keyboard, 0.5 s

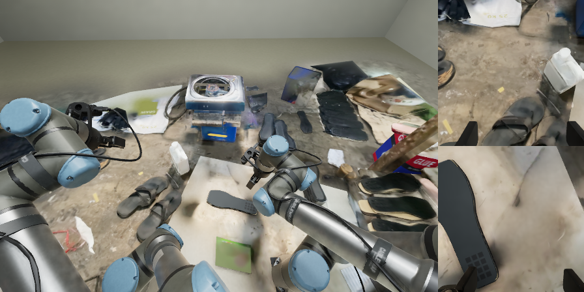R 174 768 427, -7 99 15, 64 -7 77, 88. L -389 506 417, -3 87 50, 100 2 3, 87. Camera 928, 0 77 64, 100 0 0

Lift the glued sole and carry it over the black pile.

R> a21 f78 s51 k6 q17 l4
